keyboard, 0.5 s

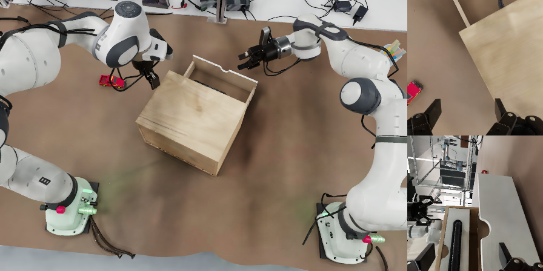R 160 1026 774, -94 13 -31, 8 98 15, 87. L -201 920 612, -2 100 2, 61 3 -79, 76. Camera 1164, 1 92 39, 100 -1 0

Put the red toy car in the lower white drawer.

R> s1 k1 j1 L> a106 f48 w74 e23 x1
